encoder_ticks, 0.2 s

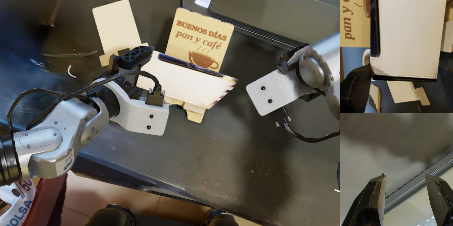R joints -77 -44 70 41 -9 -19 68, 359 -156 86, 10 6 -99, 78 62 11, 42. L joints -56 60 -73 -22 1 39 -12, 331 71 79, 63 -39 -67, -69 9 -71, 72. Camera 154 0 881, 15 3 -99, 17 -99 0
1171,1545,2846,2510,1944,1835,2819,42,1406,2732,1222,1797,2058,2495,1912,72

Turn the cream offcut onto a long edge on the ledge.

1171,1545,2846,2510,1944,1835,2819,43,1404,2735,1224,1794,2059,2494,1912,31
